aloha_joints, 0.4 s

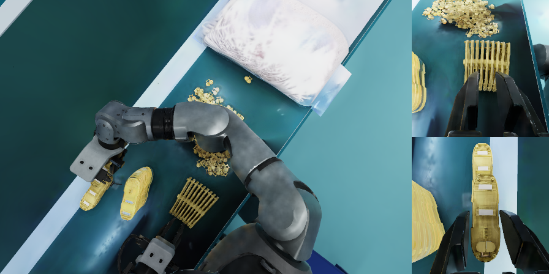R joints -78 -25 58 36 18 19 64, 325 19 68, -5 59 -81, 100 9 0, 32. L joints 12 29 -12 -47 11 28 -69, 118 17 72, 7 -85 -52, -100 -9 1, 17. Camera 136 -108 759, 8 -10 -99, -78 -63 0
[0.208, 0.498, -0.211, -0.813, 0.193, 0.483, -1.209, 0.20, -1.366, -0.439, 1.004, 0.629, 0.322, 0.327, 1.109, 0.39]

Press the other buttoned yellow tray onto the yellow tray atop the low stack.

[0.208, 0.498, -0.211, -0.813, 0.193, 0.483, -1.209, 0.21, -1.373, -0.434, 0.999, 0.638, 0.326, 0.311, 1.112, 0.26]
